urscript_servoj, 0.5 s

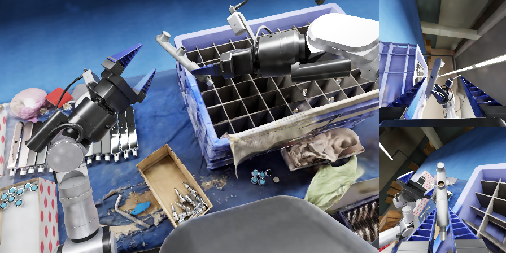R joints 63 -137 -69 -95 -3 -34 48, 498 -97 302, 43 81 -39, 58 -58 -57, 29. L joints -36 14 8 -103 80 48 40, 536 25 333, 64 -75 17, -1 22 98, 90. Camera 143 15 744, 42 -11 -90, -25 -97 0
servoj([1.1004, -2.3901, -1.2069, -1.6663, -0.0532, -0.5850, 0.8364]) # right
rq_move(183) # right
servoj([-0.6273, 0.2503, 0.1370, -1.7907, 1.3940, 0.8425, 0.6937]) # left
rq_move(33) # left

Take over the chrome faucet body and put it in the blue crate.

servoj([0.9902, -2.2818, -1.0728, -1.5668, 0.3927, -0.7659, 0.7110]) # right
rq_move(255) # right
servoj([-0.6262, 0.2533, 0.1366, -1.7871, 1.3939, 0.8449, 0.6956]) # left
rq_move(32) # left
